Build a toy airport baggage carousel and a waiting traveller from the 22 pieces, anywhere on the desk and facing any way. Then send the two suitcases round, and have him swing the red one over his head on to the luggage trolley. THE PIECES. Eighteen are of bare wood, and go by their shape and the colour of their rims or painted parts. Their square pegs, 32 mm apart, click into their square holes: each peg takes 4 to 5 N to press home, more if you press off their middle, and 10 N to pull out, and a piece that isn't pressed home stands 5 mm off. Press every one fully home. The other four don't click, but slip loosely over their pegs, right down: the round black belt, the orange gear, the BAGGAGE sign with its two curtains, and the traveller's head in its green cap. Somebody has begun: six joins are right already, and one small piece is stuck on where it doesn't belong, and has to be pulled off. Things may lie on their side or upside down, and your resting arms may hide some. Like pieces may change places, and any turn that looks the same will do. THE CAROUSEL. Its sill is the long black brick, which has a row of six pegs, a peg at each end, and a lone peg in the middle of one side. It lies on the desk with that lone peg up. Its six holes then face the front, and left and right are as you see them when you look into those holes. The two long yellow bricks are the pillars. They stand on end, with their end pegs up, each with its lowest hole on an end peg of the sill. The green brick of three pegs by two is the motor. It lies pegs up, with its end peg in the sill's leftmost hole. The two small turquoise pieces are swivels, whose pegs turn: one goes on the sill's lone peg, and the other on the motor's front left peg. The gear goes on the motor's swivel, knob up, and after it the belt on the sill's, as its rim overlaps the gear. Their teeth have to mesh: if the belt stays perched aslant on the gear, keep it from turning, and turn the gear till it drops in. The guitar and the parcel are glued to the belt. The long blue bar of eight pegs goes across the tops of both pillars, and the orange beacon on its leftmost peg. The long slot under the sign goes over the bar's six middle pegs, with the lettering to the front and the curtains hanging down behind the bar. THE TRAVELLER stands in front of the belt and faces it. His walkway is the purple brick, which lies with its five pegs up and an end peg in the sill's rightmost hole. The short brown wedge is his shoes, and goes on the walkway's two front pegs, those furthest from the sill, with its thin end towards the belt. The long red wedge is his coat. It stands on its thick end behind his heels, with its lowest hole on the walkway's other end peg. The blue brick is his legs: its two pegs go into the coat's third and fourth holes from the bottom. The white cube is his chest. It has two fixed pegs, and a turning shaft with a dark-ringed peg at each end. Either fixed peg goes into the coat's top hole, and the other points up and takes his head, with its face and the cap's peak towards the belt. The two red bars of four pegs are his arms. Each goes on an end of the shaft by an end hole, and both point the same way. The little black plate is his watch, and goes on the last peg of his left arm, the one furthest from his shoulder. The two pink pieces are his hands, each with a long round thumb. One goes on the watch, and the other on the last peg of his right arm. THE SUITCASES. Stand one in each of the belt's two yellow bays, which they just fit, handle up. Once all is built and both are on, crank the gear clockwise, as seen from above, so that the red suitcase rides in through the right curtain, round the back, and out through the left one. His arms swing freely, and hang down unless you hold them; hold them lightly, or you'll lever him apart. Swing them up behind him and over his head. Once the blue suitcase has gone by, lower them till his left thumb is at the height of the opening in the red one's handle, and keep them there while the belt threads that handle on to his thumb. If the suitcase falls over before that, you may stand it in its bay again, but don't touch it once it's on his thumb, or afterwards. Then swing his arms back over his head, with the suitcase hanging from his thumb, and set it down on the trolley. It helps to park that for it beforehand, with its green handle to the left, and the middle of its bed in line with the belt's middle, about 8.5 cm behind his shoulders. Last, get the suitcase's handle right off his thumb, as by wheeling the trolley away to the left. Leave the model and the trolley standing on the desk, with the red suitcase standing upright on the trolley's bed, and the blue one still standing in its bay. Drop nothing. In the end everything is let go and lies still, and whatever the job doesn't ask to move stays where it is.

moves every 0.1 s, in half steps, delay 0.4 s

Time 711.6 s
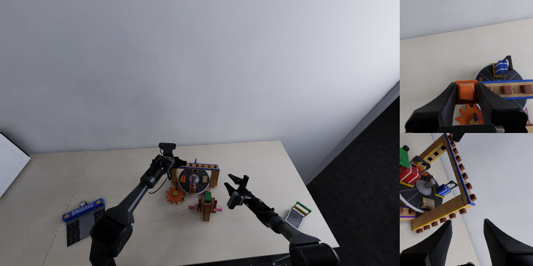C546 R538689353443518580532414541045 L468686376504580560600499494031

L500508497
L500508497
L500508497
L500508497
